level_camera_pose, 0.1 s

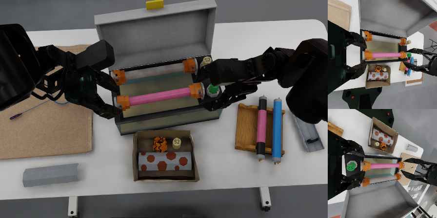R 94 679 356, -55 82 17, -17 -31 94, 57. L -128 677 328, 48 87 10, 19 1 -98, 56. Camera 824, -1 91 41, 100 1 0
R523670339445582517483469594057 L468669332548587510519501402056

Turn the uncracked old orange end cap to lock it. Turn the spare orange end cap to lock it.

R524669341448585506484483597057 L468668331546586522518515403057
